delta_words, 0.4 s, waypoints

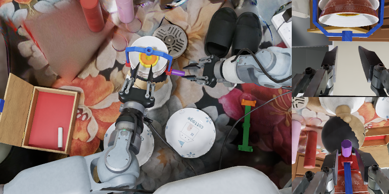R 120 1148 325, -69 71 15, -21 1 -98, 27. L -3 992 297, 20 35 91, -98 3 20, 31. Camera 1436, 0 98 21, 100 0 0

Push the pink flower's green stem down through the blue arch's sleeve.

R right 43 up 43 near 10 tipnear 1 cw 3 open 1 L right 0 tipaway 0 open 1
